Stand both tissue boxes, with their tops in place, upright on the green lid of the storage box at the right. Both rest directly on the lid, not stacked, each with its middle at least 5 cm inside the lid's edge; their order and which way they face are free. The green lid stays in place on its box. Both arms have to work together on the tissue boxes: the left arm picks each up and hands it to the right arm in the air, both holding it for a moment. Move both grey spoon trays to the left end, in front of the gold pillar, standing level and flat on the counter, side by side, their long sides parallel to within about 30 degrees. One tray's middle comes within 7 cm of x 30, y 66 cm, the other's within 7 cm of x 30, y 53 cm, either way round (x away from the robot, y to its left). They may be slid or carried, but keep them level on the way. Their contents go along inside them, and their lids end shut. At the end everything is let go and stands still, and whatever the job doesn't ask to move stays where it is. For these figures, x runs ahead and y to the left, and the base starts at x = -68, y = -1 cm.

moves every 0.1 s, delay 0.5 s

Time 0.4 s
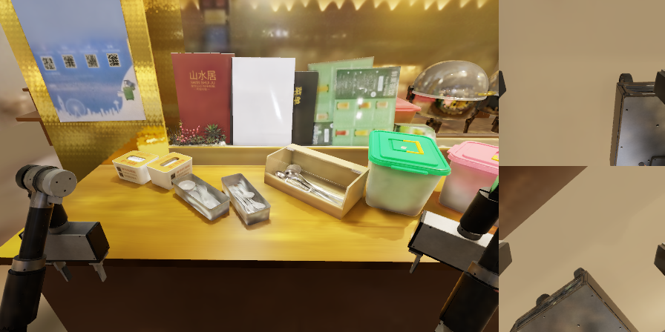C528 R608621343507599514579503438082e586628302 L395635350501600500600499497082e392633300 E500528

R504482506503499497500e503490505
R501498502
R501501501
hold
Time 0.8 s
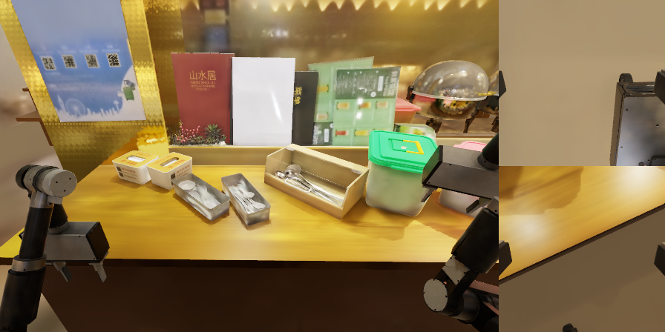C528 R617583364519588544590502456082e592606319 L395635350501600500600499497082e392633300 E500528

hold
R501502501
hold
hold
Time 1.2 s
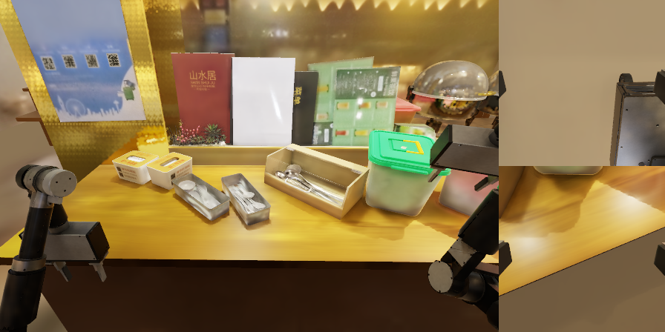C528 R618575367522585549591501459082e594599322 L395635350501600500600499497082e392633300 E500528

hold
R500496500500500500487 L502498505501501500488
R500492500500500500487 L504496510501503500488
R500491500 L504495512502503500500
R500491500 L503495512502503501500
R500490500 L504494511501503501500
R500490501 L504494511502503500500
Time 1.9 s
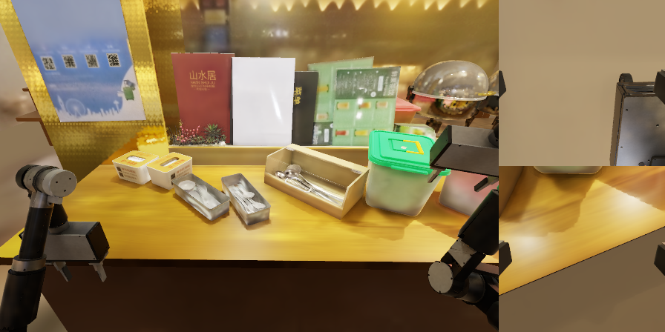C528 R618575367522585549591500459078e594599322 L395635350501600501600499497078e392632300 E500528

R500490501e492490500 L504494511502503500500
R500490500e492490500 L504494511501503501500
R499490500 L504494512501503500500
R500490500 L503494511502503500500
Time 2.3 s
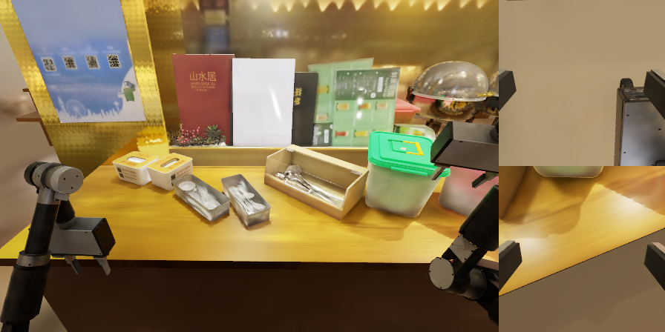C528 R618573367522584549591500459071e594597323 L397634355501600503600499493071e392631301 E500528

R500490500 L503494511502503501500
R500490500 L504495511501503501500
R500490500 L504494511501503500500
R500490500 L504494511502503500500
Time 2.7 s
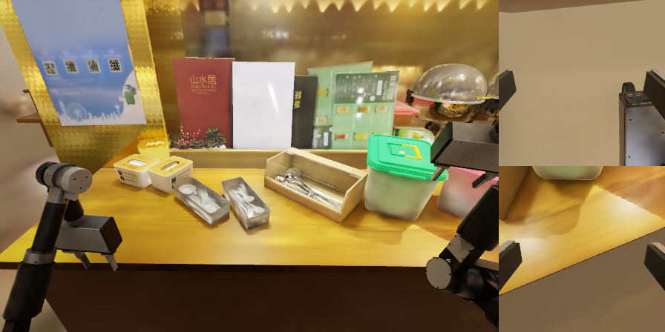C529 R622575364522585548591500460071e597599319 L402638355501600506599500489070e395632297 E500528

R500490500 L504494511502503500500
R500490500e494490500 L504494511501503500500
R500490500e493490500 L504494511502503501500
R500490500 L504494512502503501500
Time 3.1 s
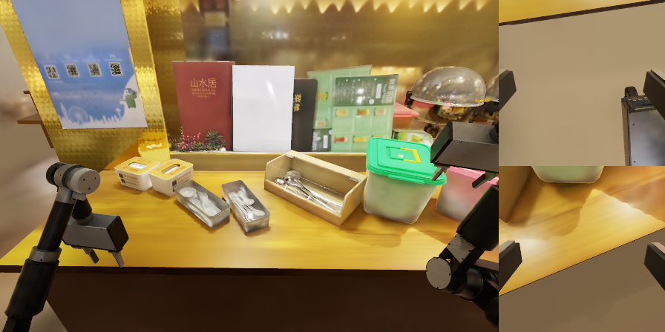C528 R621573366522585548591500458071e595597321 L403638366501600508599501483070e392630303 E500528

R500490500 L504494511501503500500
R500490500 L503494511502503500500
R500490500 L503494511502503501500
R500490500 L504494511501503501500
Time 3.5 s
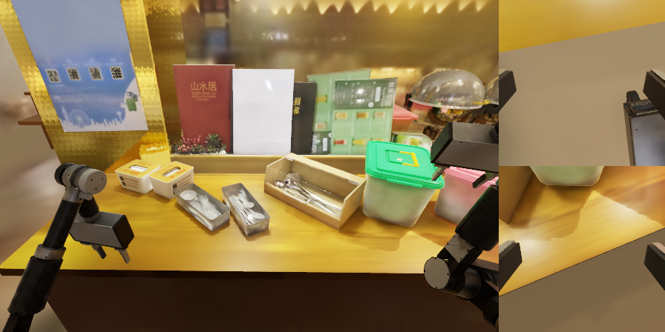C528 R616574365522585548591500459071e590598320 L400640369501599511598501479070e387630301 E500528

R500490500 L504494511501503500500
R500490500 L504494512502503500500
R500490500 L504494511502503500500
R500490500 L504494511501503501500
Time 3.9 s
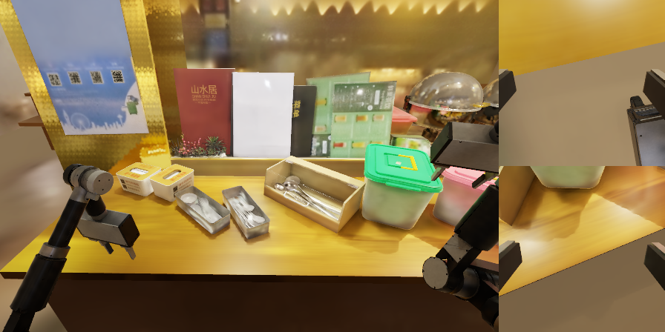C528 R614573370521585548592500460071e587596325 L400641375501599514597502476070e386628303 E500528

R500490500 L503494511501503501500
R500490500e494490500 L504494512502503500500
R500490500e494490500 L504494512502503500500
R499490500 L503494511501503501500
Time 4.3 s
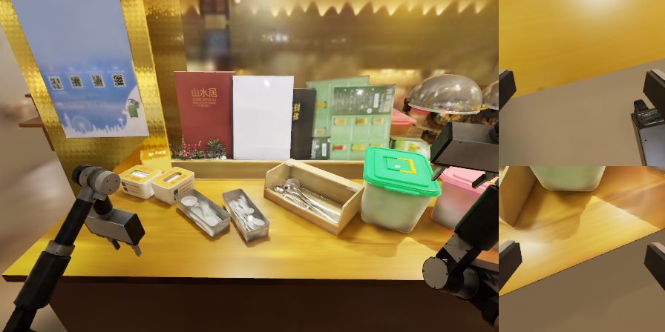C529 R618574369522585548591500458071e590597325 L406644384502599517595503470070e388629308 E500528

R500490500 L503494511502503501500
R500490500 L504493511502503500500
R500490500 L504493510501503500500
R500490500 L503492510502503500500
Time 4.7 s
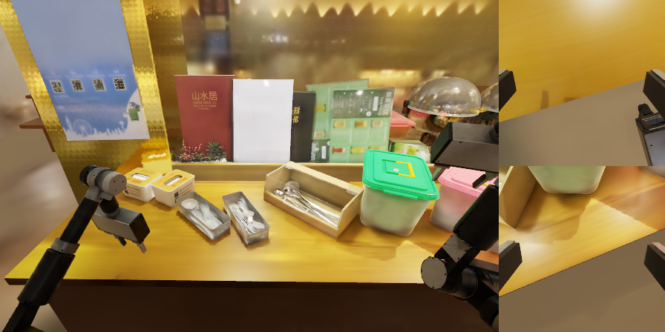C528 R618572368522585548591500459071e590595323 L407644385502598519594505467070e388625304 E500528

R500490500 L503491510502504500500
R500490500 L503491510501504501500
R500490500 L504490510502503501500
R500490500 L504490510502503500500
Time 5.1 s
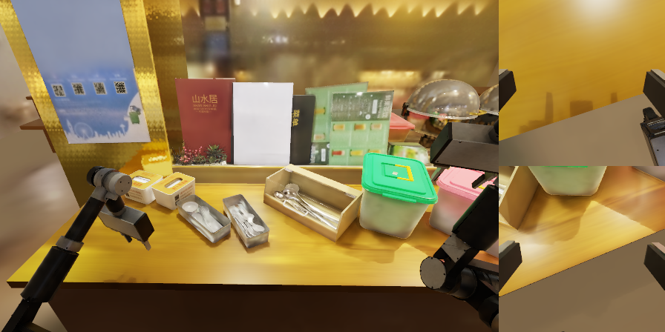C529 R617577365522585548591500458071e588600321 L408651390503598521592506461070e387630305 E500528

R500490500 L503490509502503500500
R500490500 L503489509502503501500
R500490500 L503490509501503501500
R500490500 L503489508501503500500
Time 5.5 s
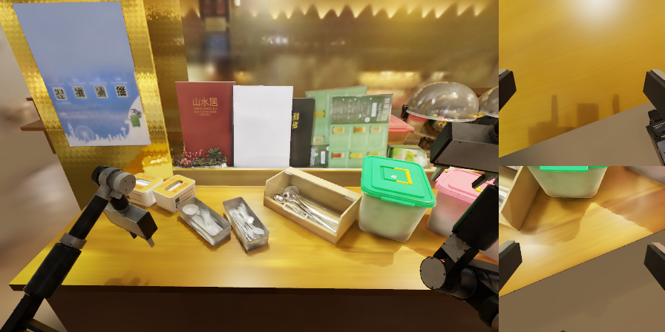C527 R616569371521585548591500460071e588592326 L409643397503597524590508457070e386620309 E500528

R500488500 L501487504
R500485500 L500485501
R500484500e494485500 L500485500
R500486500e494486500 L500486500
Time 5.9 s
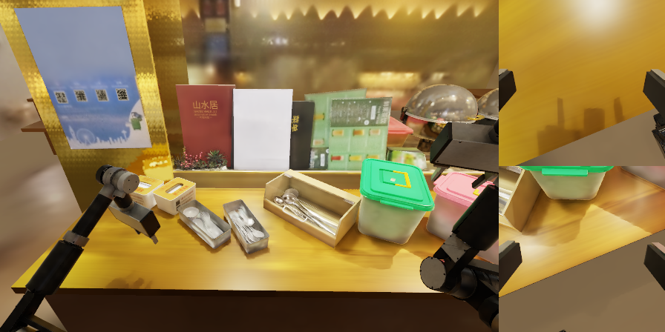C529 R618574368522585548591500459071e590597323 L413648399504596527588510453070e389624307 E500528

R499492500 L500492500
R500497500 L500497500
hold
Re496500500
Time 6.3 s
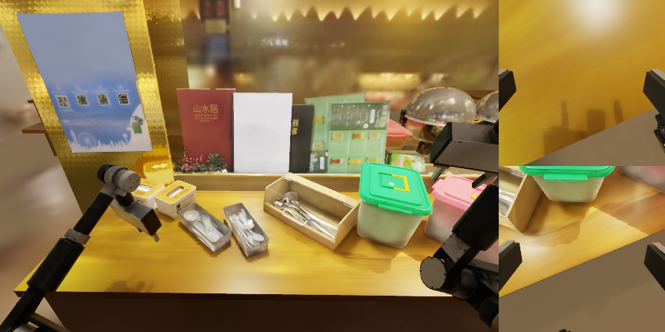C529 R619574362522585548591500460071e591598317 L414648395504596527587510452070e390624302 E500528

Re494500500
E500608
E500608
E500562
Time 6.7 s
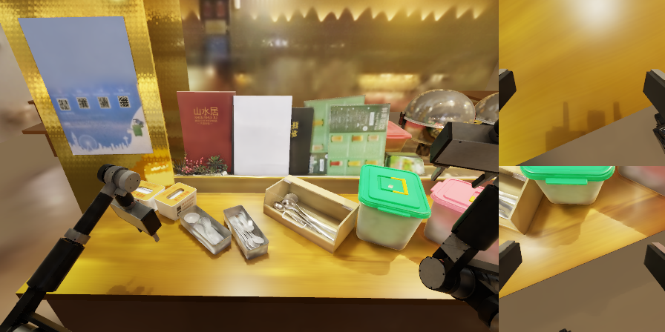C528 R619574367522585548591500459071e590597322 L414648400504596527587510452070e389624308 E500529

E500514
hold
hold
B505500501
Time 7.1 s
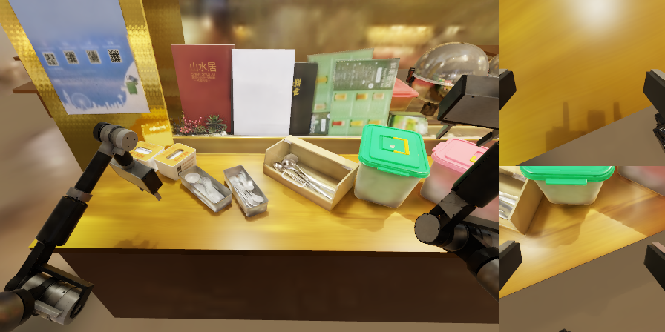C538 R619571361521585548591500460071e591594316 L414645393504596527587510452070e390620301 E500539

B510500501
B515500500
B518499500
B519499500
B519499500
B519499500
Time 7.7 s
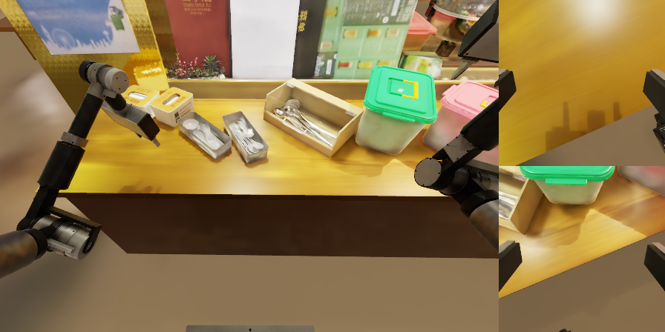C550 R615569363522585548591500459071e587593318 L410643396504596527587510452070e385619304 E500550

B520499500
B520499500
B520499500
B520499500
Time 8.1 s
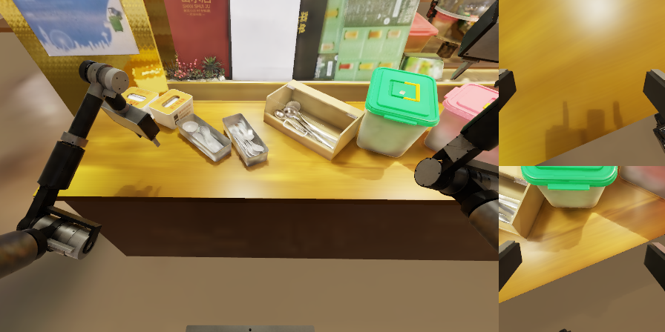C550 R617568365522585548591500459071e589592320 L412643398504596527587510452070e387618305 E500550

B520498500
B519498500
B519498500
B519498500
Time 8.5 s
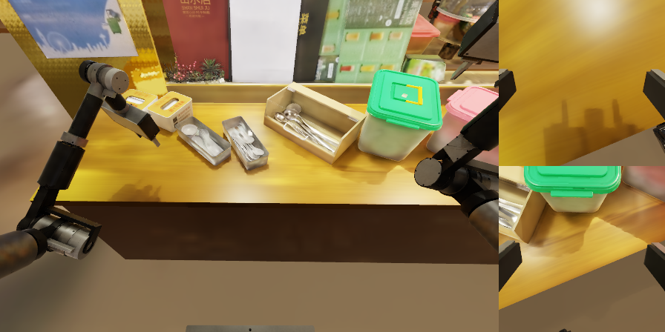C550 R617566366522585548591500459071e589589321 L412640399504596527587510452070e388615307 E500550

B520499500
B520499500
B520499500
B520499500
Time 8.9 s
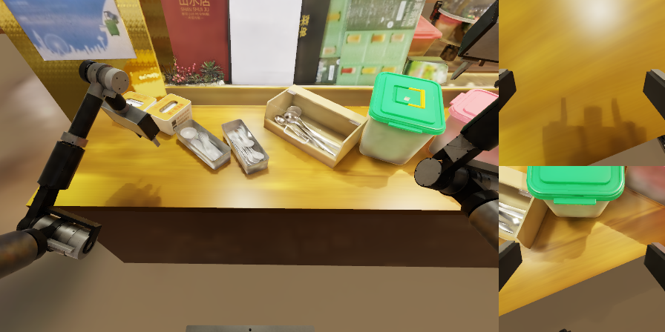C550 R619564363522585548591500459071e591587318 L414638396504596527587510451070e389613304 E500550

B520498500
B519498500
B519498500
B519498500
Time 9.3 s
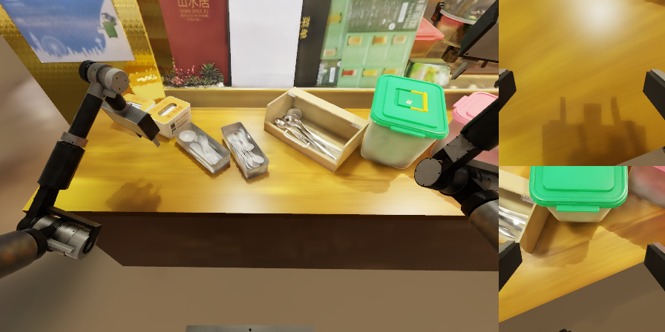C551 R615571369521585549592500460071e587594323 L409645399504596527588510453070e386620306 E500550

B520499500
B520499500
B520499500
B520498500
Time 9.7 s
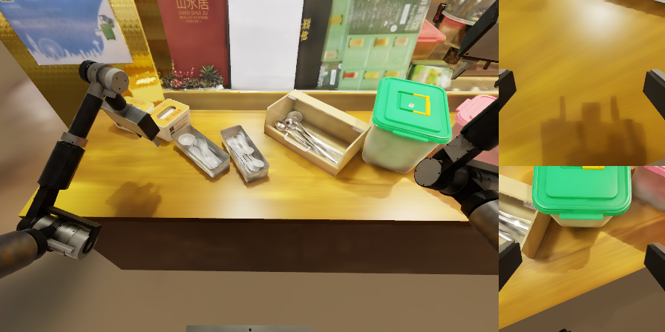C550 R620566364521585548591500459071e592590319 L415640396504596527587510452070e390616304 E500550

B519498500
B519498500
B519498500
B520499500
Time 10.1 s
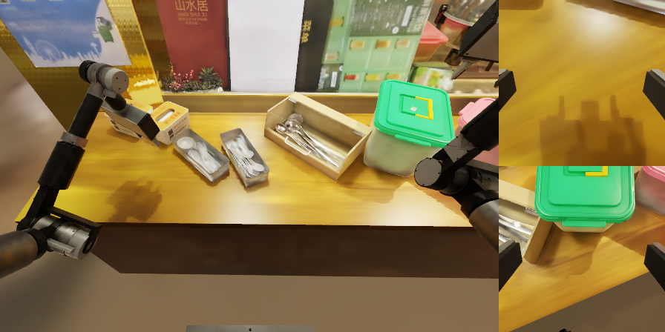C550 R618568366521585548591500460071e590591321 L413642399504596527587510452070e389618306 E500550

B520499500
B520499500
B520499500
B519498500
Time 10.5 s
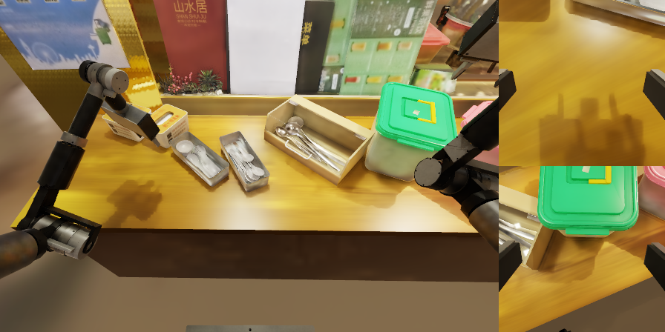C550 R617567366522585548591500459071e588590321 L412641399504596527587510451070e387616307 E500550

B519498500
B519498500
B520498500
B520499500
